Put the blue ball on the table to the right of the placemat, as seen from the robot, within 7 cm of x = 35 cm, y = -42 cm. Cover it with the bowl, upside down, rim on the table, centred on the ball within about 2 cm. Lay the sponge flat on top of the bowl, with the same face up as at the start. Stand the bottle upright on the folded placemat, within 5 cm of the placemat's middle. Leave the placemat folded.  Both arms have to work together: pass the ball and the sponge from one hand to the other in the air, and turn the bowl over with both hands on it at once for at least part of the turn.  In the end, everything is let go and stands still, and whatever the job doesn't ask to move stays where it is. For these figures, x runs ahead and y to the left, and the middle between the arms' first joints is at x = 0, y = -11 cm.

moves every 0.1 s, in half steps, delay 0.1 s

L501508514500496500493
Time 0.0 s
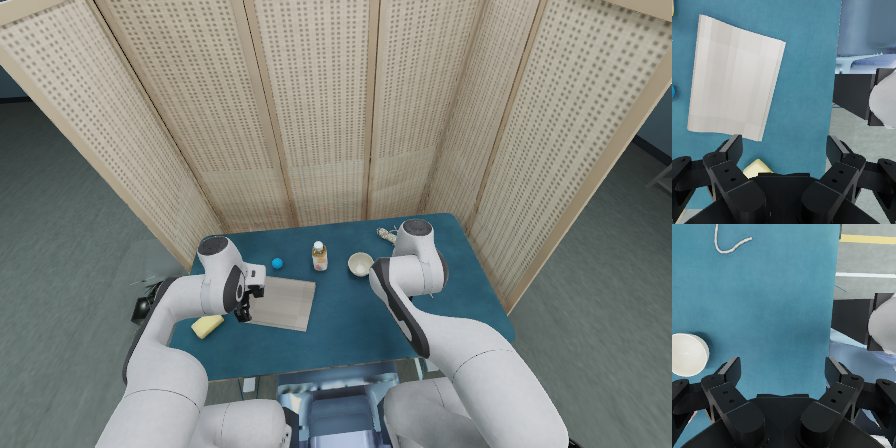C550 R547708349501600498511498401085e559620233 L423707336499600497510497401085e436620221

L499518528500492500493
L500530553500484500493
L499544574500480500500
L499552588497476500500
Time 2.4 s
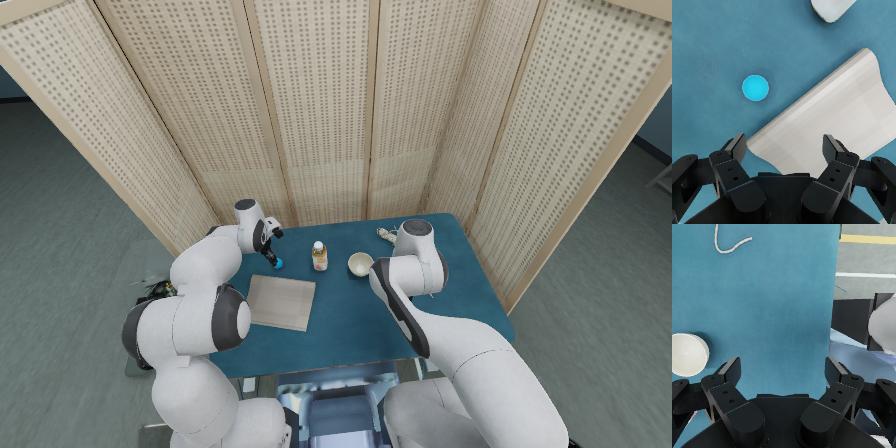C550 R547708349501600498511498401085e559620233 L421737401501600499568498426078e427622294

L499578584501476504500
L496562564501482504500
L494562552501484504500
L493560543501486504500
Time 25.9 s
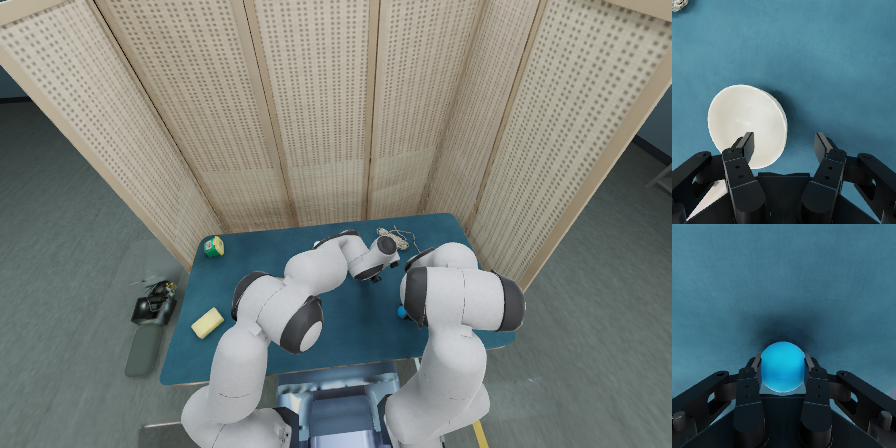C550 R563775356454588496509500400037e556621304 L528757396490596525534527410062e463639306

L495496494
L495496494
L495496494
L495496494
L495496494
L495498494
L496500495
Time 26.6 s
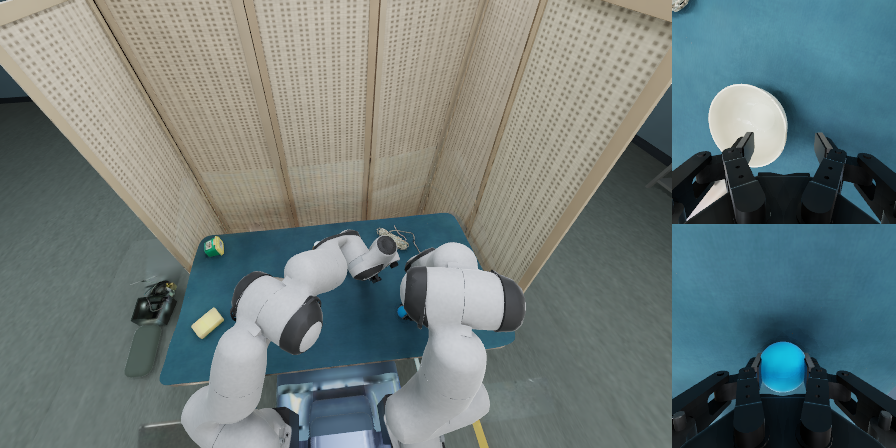C550 R563775356454588496509500400037e556621304 L527756395490596525533527410062e463638305

hold
hold
hold
hold
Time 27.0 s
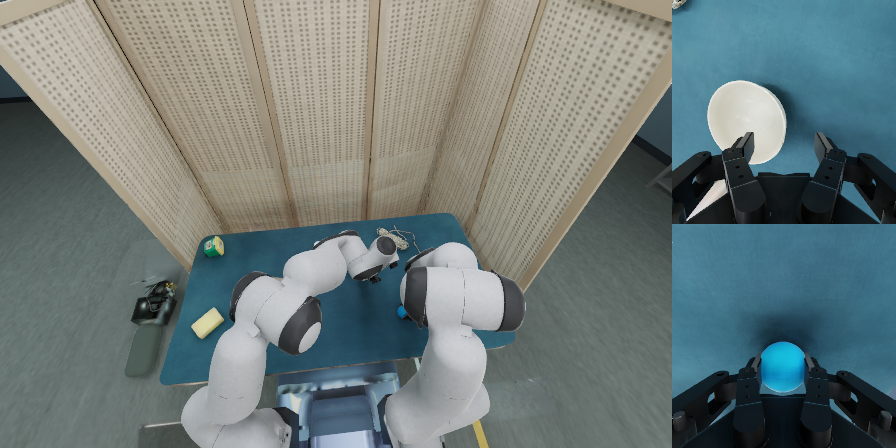C550 R563775356454588496509500400037e556621304 L527756395489596525533527410062e463638305

L504500502
L506500501
R499500498500500500529 L504514505500500497483
R499498498500500500529 L500526507500500497483
R507474500500500500529 L500546513500500497484
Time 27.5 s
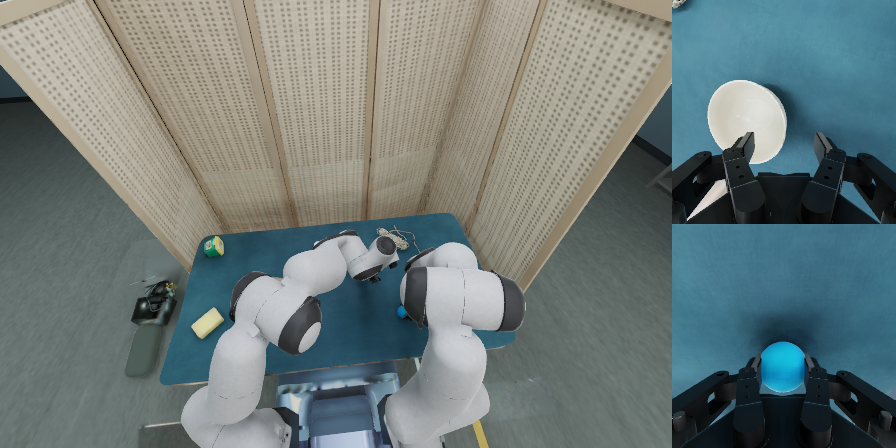C550 R563775356454588496509500400041e556621304 L526756395489596525533527410054e462638305

R516452501500500500521 L499564518
R516450501500500500508 L500560520
R518436501 L503558520
R514434499 L507548522
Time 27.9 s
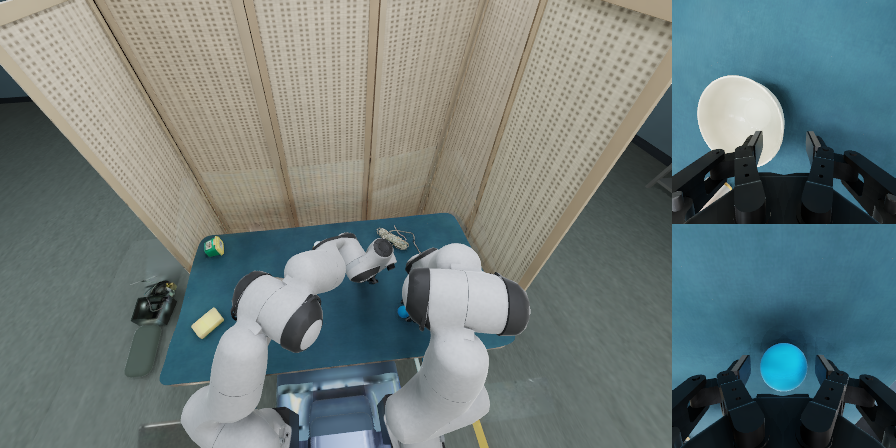C550 R565772357455589495511500401066e557620302 L525762395490597524534526410045e463639307

R512434493 L508540524
R510440490 L509534526
R506448488 L509530526
R503456485 L512528526
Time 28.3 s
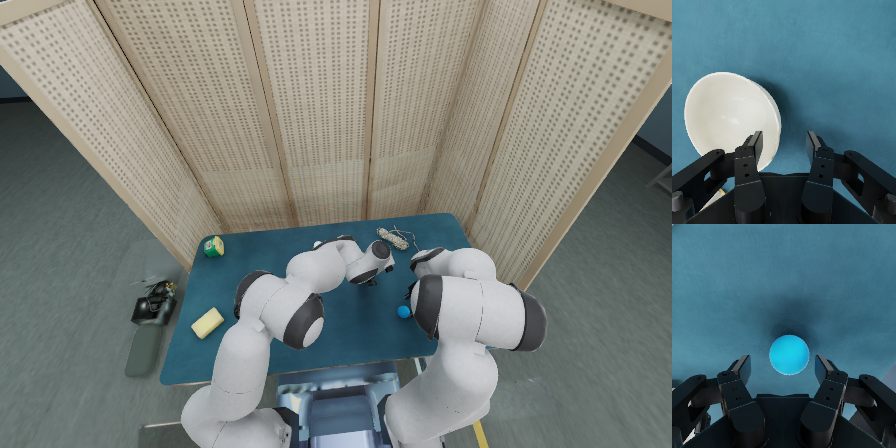C550 R567765359455589496510501401066e560618296 L524765395490597523534525409045e463641308

R501462482 L512528526
R503466480 L512528526
R503466480 L512528526
R503466480 L512528526
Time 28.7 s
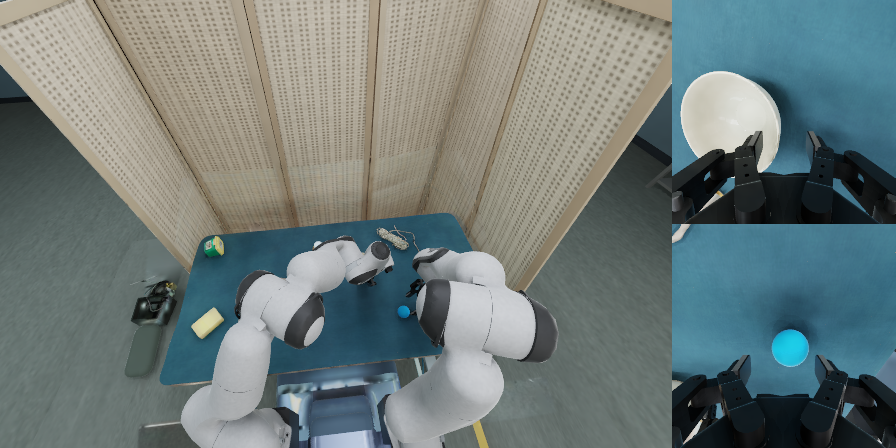C550 R568762359455589497510502401066e561617292 L524767395490597523534525409045e464642309

R501470482 L514524525
R500476480 L514522525
R498480481 L514520525
R499484478 L514518525
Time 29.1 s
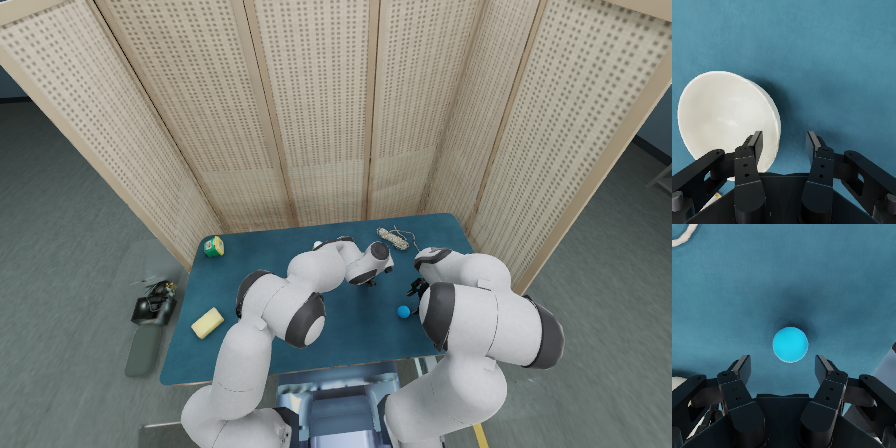C550 R569760359454589497510502401066e562616290 L524768396490597523533525409045e464643309

R497484480 L513518520
R498484481 L510514513
R498484484 L508508507
R497488490 L504500502
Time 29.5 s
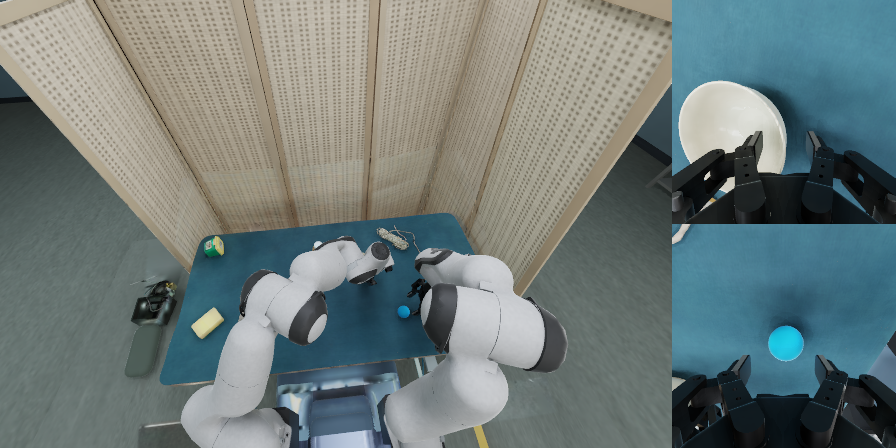C550 R569759358454589496510500400066e562616289 L525770398491596525533526410045e465645311

R498492494 L502496499
L498492497
L496494495
R501506502 L495494496
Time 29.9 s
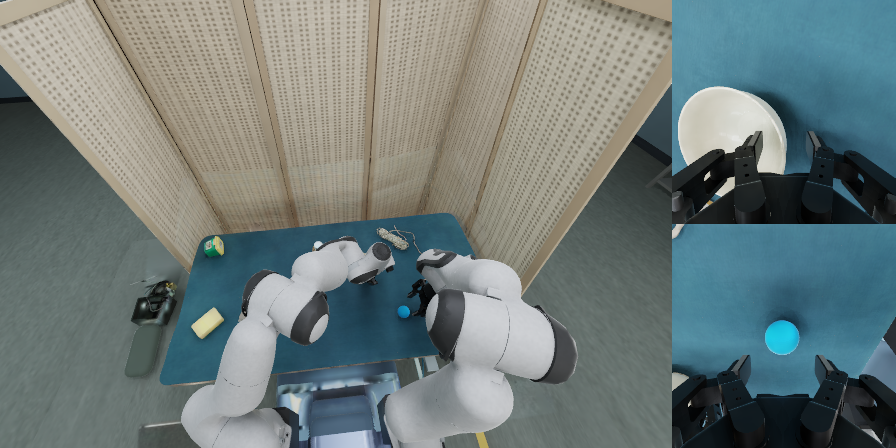C550 R568757357453588496509501400066e563615285 L526771399491596525534527410045e466646311

R502506503 L495494496
R502506503 L495494496
R502506503 L496494495
R502506503 L496494495
R502506503 L496494495
R502506503 L496496495
R502506503 L495496494
R502506503 L495498494
R502506503 L495500494
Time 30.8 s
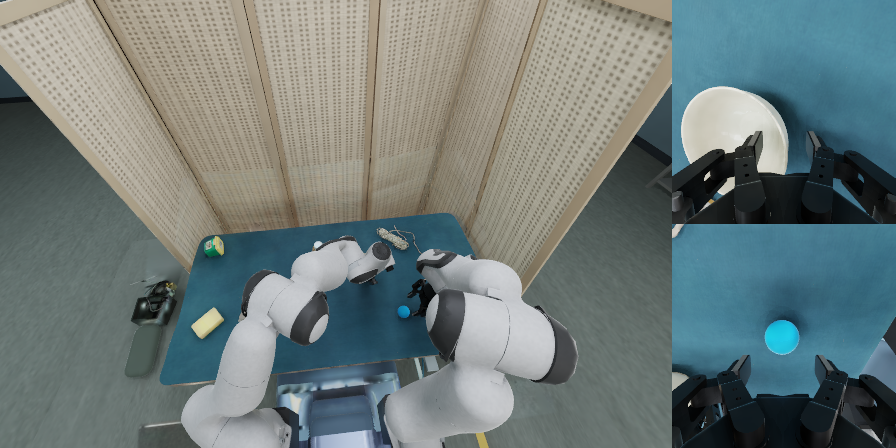C550 R568757357453588496509501400066e563615285 L526770399491596526534527410045e465646311

R502506503 L496500495
R501504504 L498500497
R501502504
R502500506
